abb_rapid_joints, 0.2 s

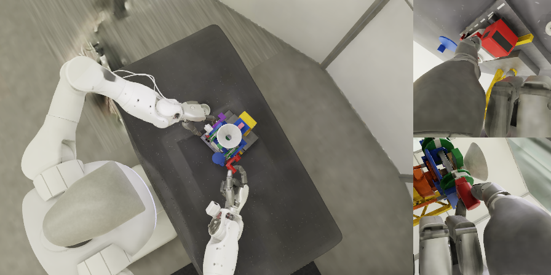R joints 82 -61 -14 103 14 -1 16, 487 -87 277, 14 92 36, -70 -16 69, 15, tips -45 -86 192, -43 -108 192, -23 -77 97, -4 -81 91, 15 -88 82. L joints 102 -46 -43 99 -60 -21 -21, 494 128 95, 11 -42 -90, 98 18 3, 63, tips -52 62 200, -50 137 199, -21 75 100, -1 76 94, 18 83 84. Camera 385 -87 1322, 8 14 -99, 87 -50 0
T_ROB_R: MoveAbsJ [81.9,-60.9,-14.3,103.3,14.0,-1.3,15.6], vmax, fine, tool0;
T_ROB_R: g_MoveTo 15.4;
T_ROB_R: Set_thumb [-45.1,-85.9,192.1];
T_ROB_R: Set_index [-42.7,-107.6,192.4];
T_ROB_R: Set_middle [-23.1,-77.4,96.7];
T_ROB_R: Set_ring [-3.6,-80.5,90.8];
T_ROB_R: Set_little [15.5,-87.7,82.0];
T_ROB_L: MoveAbsJ [102.5,-45.5,-43.2,99.1,-60.0,-21.2,-21.2], vmax, fine, tool0;
T_ROB_L: g_MoveTo 63.3;
T_ROB_L: Set_thumb [-51.7,62.0,200.2];
T_ROB_L: Set_index [-50.1,136.8,199.4];
T_ROB_L: Set_middle [-20.6,75.4,100.5];
T_ROB_L: Set_ring [-1.0,76.1,94.2];
T_ROB_L: Set_little [18.2,82.8,84.5];

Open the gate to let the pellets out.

T_ROB_R: MoveAbsJ [81.7,-60.8,-14.5,103.1,13.8,-1.0,15.7], vmax, fine, tool0;
T_ROB_R: g_MoveTo 8.1;
T_ROB_R: Set_thumb [-45.4,-85.2,192.5];
T_ROB_L: MoveAbsJ [101.4,-45.1,-42.6,98.4,-58.9,-21.9,-21.1], vmax, fine, tool0;
T_ROB_L: g_MoveTo 66.3;
T_ROB_L: Set_thumb [-51.6,62.2,200.2];
T_ROB_L: Set_index [-50.0,136.5,199.4];
T_ROB_L: Set_ring [-1.0,76.1,94.3];
